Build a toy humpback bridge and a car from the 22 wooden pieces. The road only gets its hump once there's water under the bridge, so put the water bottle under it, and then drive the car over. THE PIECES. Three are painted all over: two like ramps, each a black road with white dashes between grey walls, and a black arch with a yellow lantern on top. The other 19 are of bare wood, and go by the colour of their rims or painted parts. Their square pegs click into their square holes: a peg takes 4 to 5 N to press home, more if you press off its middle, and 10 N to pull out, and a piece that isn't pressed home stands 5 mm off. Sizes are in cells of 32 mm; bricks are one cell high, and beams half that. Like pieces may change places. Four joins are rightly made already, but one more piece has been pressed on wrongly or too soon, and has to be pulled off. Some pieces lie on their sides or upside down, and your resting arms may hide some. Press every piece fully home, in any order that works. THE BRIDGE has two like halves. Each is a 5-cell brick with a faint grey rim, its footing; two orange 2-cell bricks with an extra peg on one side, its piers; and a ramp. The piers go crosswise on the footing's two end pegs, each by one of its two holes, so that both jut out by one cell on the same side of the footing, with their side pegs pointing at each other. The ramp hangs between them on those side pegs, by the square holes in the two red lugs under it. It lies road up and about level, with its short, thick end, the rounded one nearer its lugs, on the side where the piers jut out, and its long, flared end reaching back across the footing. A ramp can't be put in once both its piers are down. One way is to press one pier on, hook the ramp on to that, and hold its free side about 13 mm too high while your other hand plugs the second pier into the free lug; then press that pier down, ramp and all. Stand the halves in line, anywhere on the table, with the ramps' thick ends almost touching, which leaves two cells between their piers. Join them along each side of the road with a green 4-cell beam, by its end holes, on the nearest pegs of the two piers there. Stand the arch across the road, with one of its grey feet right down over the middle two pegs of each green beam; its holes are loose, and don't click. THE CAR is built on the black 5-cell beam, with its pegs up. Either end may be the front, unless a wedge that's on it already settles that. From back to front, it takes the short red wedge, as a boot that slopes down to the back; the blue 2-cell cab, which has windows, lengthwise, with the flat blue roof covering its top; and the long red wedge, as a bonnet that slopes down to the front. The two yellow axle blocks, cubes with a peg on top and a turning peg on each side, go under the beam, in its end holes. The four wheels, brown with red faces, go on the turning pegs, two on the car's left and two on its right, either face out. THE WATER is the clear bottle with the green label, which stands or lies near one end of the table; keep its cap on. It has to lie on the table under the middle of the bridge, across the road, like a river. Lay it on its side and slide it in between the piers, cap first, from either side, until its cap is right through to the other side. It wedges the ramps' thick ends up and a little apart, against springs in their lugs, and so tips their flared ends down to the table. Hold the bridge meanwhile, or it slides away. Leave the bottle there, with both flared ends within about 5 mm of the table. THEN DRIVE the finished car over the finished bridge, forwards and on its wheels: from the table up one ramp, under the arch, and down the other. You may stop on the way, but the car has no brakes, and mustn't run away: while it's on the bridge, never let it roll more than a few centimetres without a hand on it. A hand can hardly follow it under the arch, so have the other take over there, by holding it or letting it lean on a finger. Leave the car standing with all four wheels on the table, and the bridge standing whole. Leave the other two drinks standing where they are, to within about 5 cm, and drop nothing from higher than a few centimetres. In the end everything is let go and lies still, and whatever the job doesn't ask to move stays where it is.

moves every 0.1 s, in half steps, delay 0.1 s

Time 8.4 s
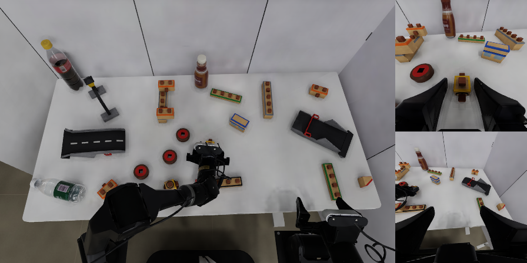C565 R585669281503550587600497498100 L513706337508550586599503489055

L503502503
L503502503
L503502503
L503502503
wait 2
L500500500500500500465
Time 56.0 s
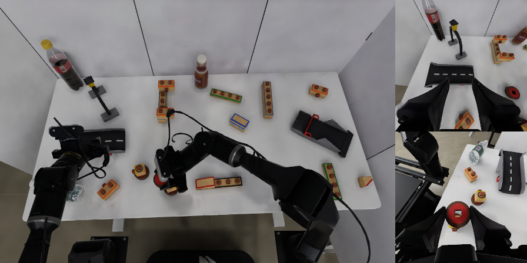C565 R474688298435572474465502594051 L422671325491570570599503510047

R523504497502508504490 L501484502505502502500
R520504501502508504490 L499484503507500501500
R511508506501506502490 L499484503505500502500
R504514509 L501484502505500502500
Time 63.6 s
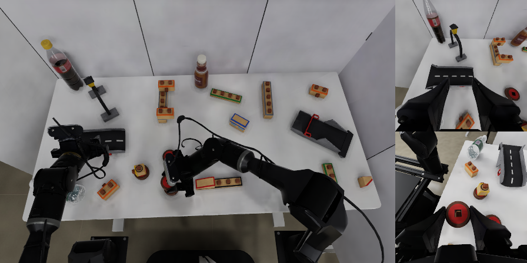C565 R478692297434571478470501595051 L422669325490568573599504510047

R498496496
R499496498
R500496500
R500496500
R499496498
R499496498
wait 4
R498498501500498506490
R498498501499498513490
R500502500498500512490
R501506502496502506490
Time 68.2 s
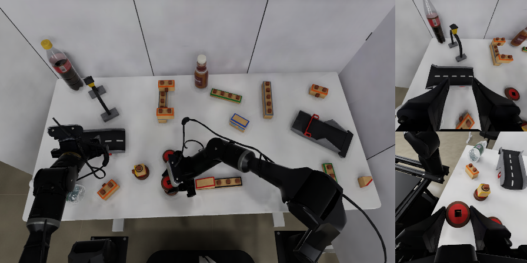C565 R478694297430567476467499595051 L422669325490568573599504510047

R499494498
R498492496
R498492496
R499494498
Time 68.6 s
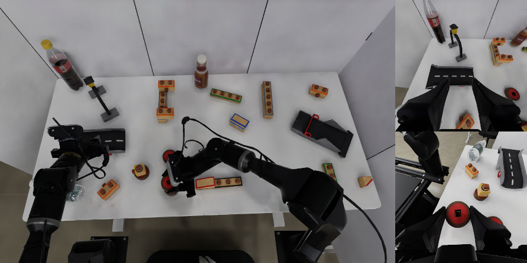C565 R478693297430567476469501595051 L422669325490568573599504510047

hold
hold
hold
hold
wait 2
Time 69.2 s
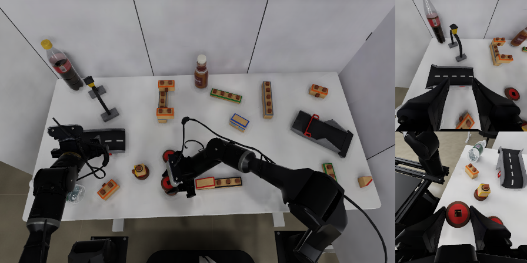C565 R478693297430567476469501595051 L422669325490568573599504510047

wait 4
R498504501
R498508501
R499510503
R499512503
R499512503
R498514501
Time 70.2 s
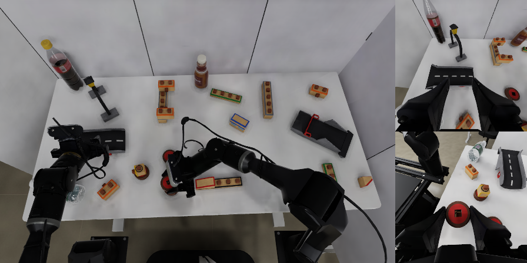C565 R478693297430567477469500595051 L422669325490568573599504510047

R500516500
R500516500
R500518500
R501518497
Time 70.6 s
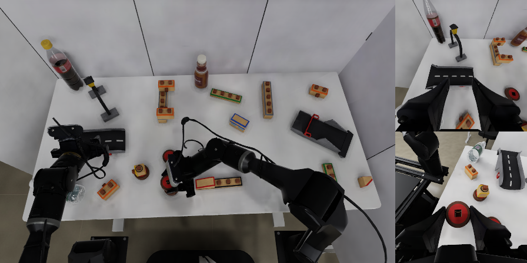C565 R478693297430567477468499595051 L422669325490568573599504510047

R504518498
R506516500
R507516497
R507516495
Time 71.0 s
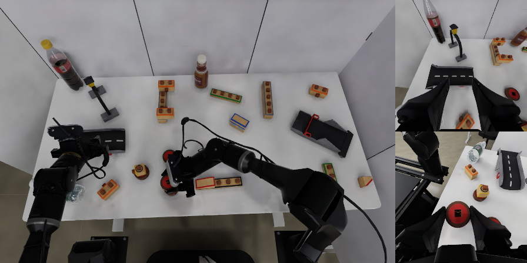C565 R478693297430567477468498595051 L422669325490568573599504510047

R504516494
R502514495
R498514496
R498514494
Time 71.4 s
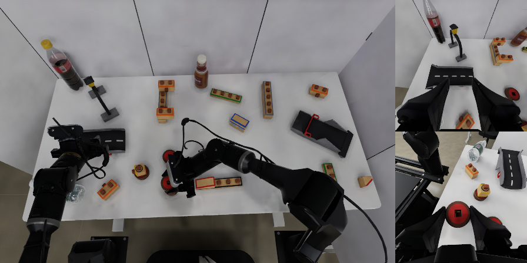C565 R478693297430567477468499595051 L422669325490568573599504510047

R497514497
R497514499
R499514503
R500512504
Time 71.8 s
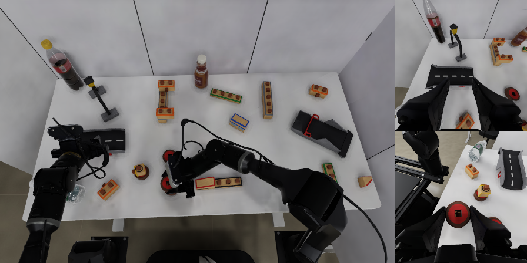C565 R478694297430567477468499595051 L422669325490568573599504510047

R500512506
R503510507
R504510505
R506510504
R508510503
R507510501
R504512498
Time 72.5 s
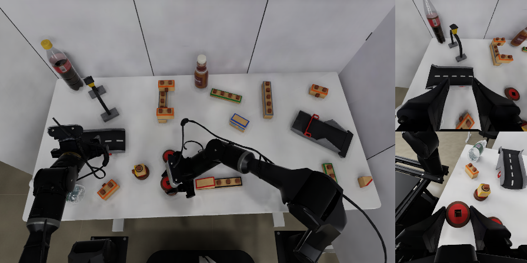C565 R478694297430568477468499595051 L422669325490568573599504510047

R500514496
R501516497
R501518497
R502518499
R502518499
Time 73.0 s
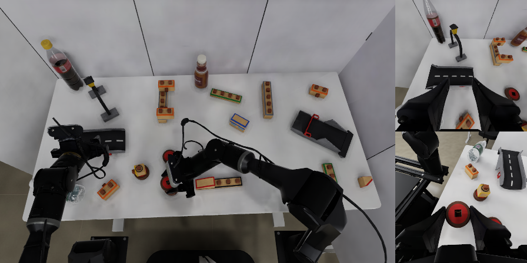C565 R478694297429567477468498595051 L422669325490568573599504510047

R504518498
R504518498
R504518498
R504518498
R504518498
R504516498
R504516498
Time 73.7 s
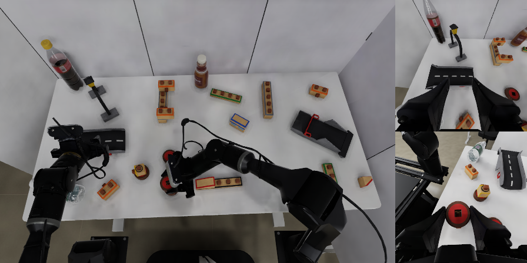C565 R477694297429567477469499595051 L422669325490568573599504510047

R504516498
R504516498
R504516500
R504516500
R504514498
R506514498
R504514498
R504514498
R506506498
R506500498
R506494498
R506488498
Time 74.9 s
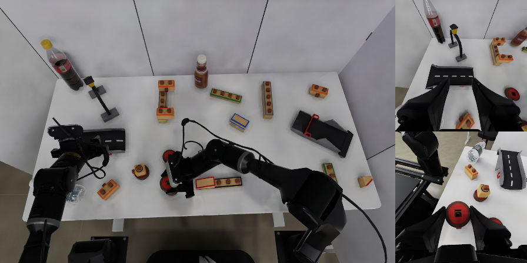C565 R477694297429566477469500595051 L422669325490568573599504510047

R504480498
R504474498
R503470497
R501464497
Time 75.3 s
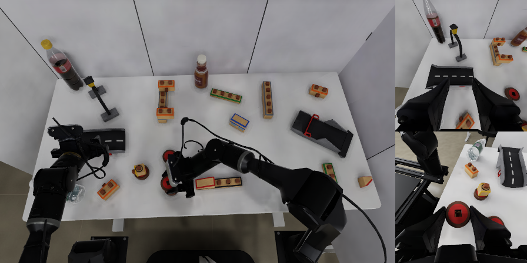C565 R478694297430568477470501595051 L422669325490568573599504510047

R499464498
R498468501504496505490
R496476502504496505490
R496482502503498503490
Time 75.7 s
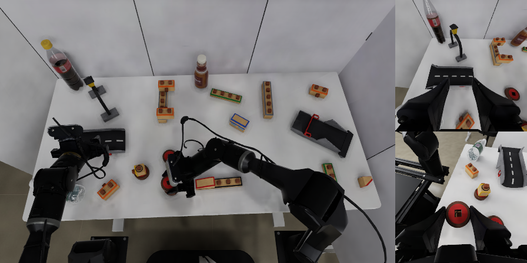C565 R478693296431568476470502595051 L422669325490568573599504510047

R496486502
R497488503
R497488503
R497488503
R497486503
R497486503
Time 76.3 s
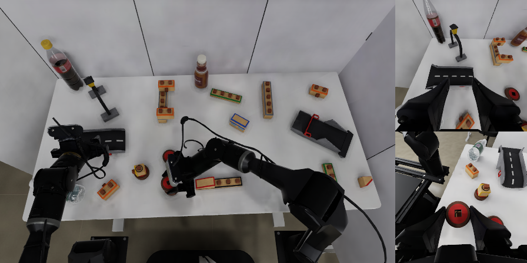C565 R478693296431568476469502595051 L422669325490568573599504510047

R496488502
R496488502
R497488503
R497488503
R497488503
R496488502
R496488502
R496488502
R497488503
R497494503
R497500503
R496500502
R496500502
R496502502
R498504501
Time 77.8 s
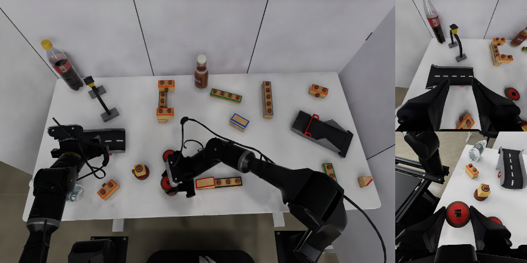C565 R478693297430568477468500595051 L422669325490568573599504510047

hold
hold
hold
hold
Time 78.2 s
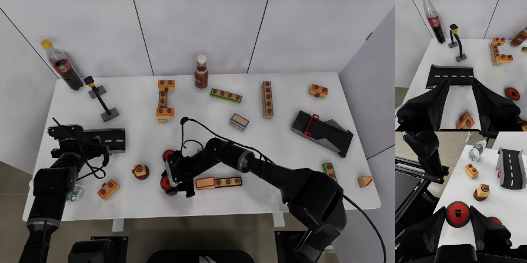C565 R478693297430568477468500595051 L422669325490568573599504510047

hold
R502502499
R502500499
R501496497
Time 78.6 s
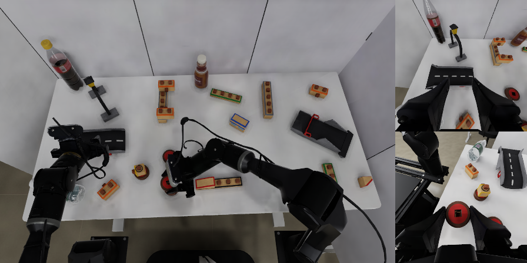C565 R478693297430568477469500595051 L422669325490568573599504510047

R501498497
R500502500
hold
hold
hold
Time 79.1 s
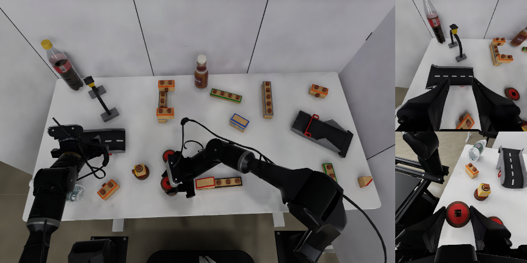C565 R478694297430568477469500595051 L422669325490568573599504510047

hold
R500502500
R500504500
R500504500
R502504499
R502504499
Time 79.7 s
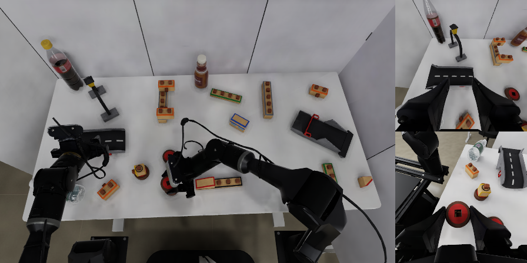C565 R478694297430567477469500595051 L422669325490568573599504510047

R502506499
R502508499
R502508499
R502510499
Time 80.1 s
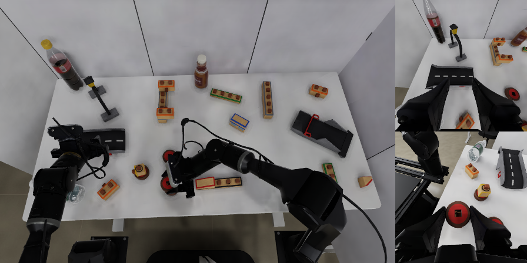C565 R478694297429567477469500595051 L422669325490568573599504510047

R502512499
R502514499
R502516499
R504516498
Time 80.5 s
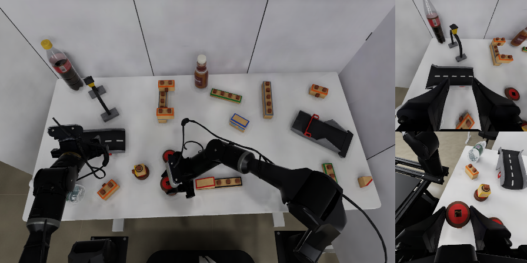C565 R477694297429567477469500595051 L422669325490568573599504510047

R504516498
R504516498
R504516498
R504516498
R506516498
R506516498
R506516498
R504516498
R506516498
R504514498
R504514498
R506514498
R505512502
R504508505
R506508504
R506508504
R506508504
R507508506
R509508505
R509508505
R509508505
R511508506
R511508506
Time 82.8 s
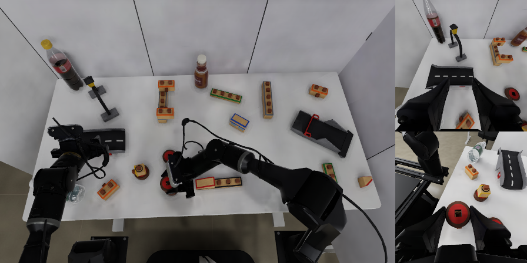C565 R477694297429566477469500595051 L422669325490568573599504510047

R510508504
R505510502
R503512501
R502512499
R500512500
R500512500
R500512500
R500512500
R500512500
R500512500
R500510500
R502510499
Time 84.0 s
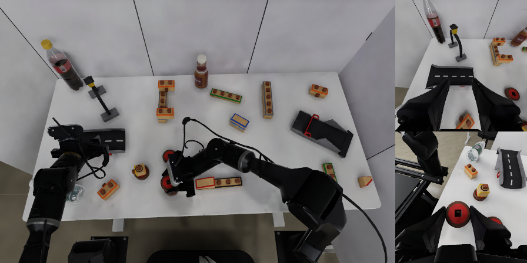C565 R478694297429566477469500595051 L422669325490568573599504510047

R502510499
R504510498
R504510498
R504510498
R503508497
R503510497
R504508498
R504508498499494498490
R506508500499490498490
R506508498501486497490
R507508497501486497490
R507508497501486497490
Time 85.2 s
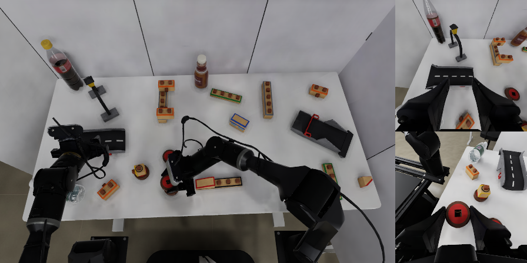C565 R477694297430566474465500594051 L422669325490568573599504510047

R507508497501488497490
R506508498501488497490
R506510498501488497490
R504508498500494500490
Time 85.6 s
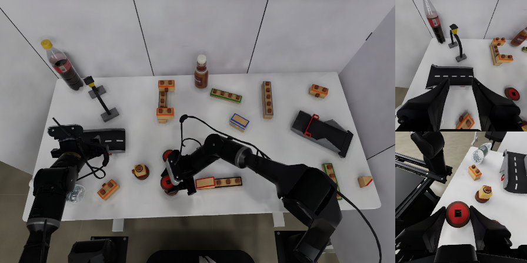C565 R478694297431566470460500592051 L422669325490568573599504510047

R502508499500498500490
R502508499499502498490
R502510499499504498490
R504512498
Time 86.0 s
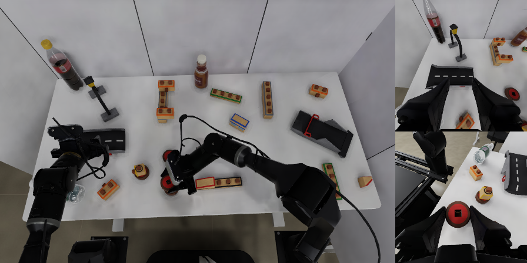C565 R478694297432566469459499591051 L422669325490568573599504510047

R504512498
R504512498
R504512498
R504512498
R504512500
R504512500
R504512498
R504512498
R504512500
R504512500
R504512498
R504512498
R504512498
R504512500
R504510500
R506510500499498498490
R506508500
R507506497
R506506498
R508508499
R508510499
R508510499
R507512501
R507514501
R504516500
R504518498
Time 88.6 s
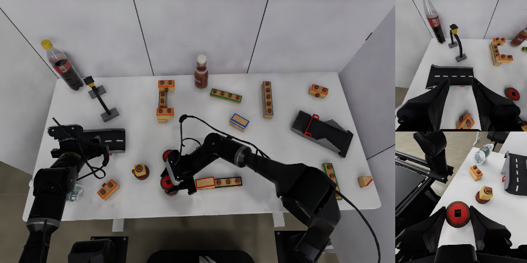C565 R478694297431566469458499591051 L422669325490568573599504510047

R504516498
R506516498
R506516498
R506518498
R506516498
R505516496
R506516498
R506516498
R506516498
R506516498
R505518496
R506516498
R506516498
R506516498
R505516496
R505510496
R503502497
R505502496499500498490
R505500496
R506500498
R507500497
R507500497
R509502496
R509504496
R509506496
R507508497
R507510497
R507512497
R506514500
R506514500
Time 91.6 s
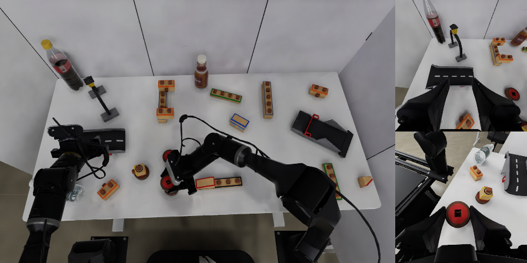C565 R478694297431566469458499591051 L422669325490568573599504510047

R506514500
R506514500
R506514500
R506514500
R506514500
R506514500
R506514500
R506514500
R506514500
R506514500
R506514500
R506514500
R506514500
R506514500
R506518498
R505522496498498496490
R507528497
R509532496498500494490
R509534494497500493490
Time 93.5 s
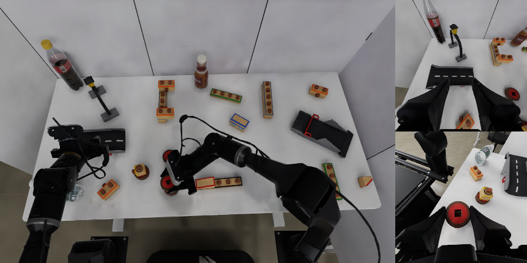C565 R477694297431566469457498590051 L422669325490568573599504510047

R510536494496500491490
R511536495497500493490
R509536496497500493490
R511536495497500493490
R511536495497500493490
R515550494495498489490
R520564492494498485490
R523576488492498481490
R527588487494498479490
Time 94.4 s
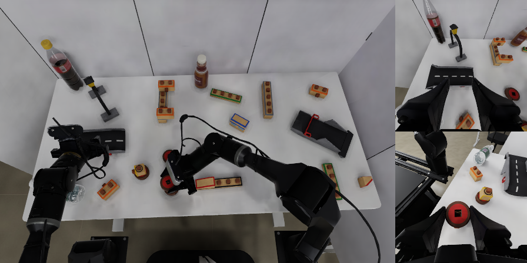C565 R477694297431565469458498591051 L422669325490568573599504510047

R528582489494498481490
R528576489494498481490
R517546493497498488490
R507516495500498496490
R507520495
R509532494497498493490
R507522497498500494490
R506514498499500498490
R504514498
R502514499502500499490
R502516499
R502516499
R503516501
R503516501
R503516501
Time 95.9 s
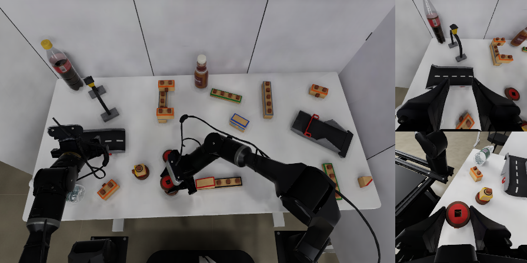C565 R477694297431565469457498590051 L422669325490568573599504510047

R503516501
R503516501
R503516501
R503516501
R503516501
R503516501
R503516501
R503516501
R504508500
R506502500500500500490
R506496500
R506488498
R506484498
R504476498
R504470498
R504466498
R501466497
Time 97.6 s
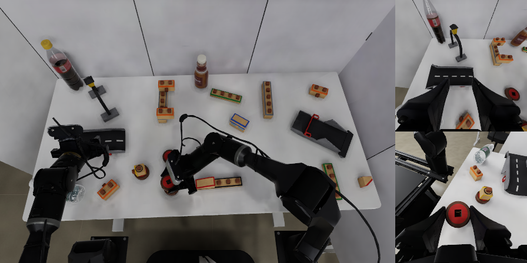C565 R478694297432566469458499591051 L422669325490568573599504510047

R501468497
R499472498
R499478498
R499482498
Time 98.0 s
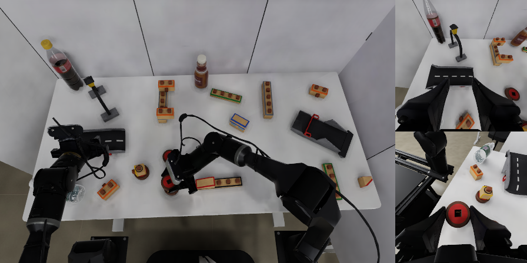C565 R478694297432567469458499591051 L422669325490568573599504510047

R499486498
R499488498
R499490498
R499490498
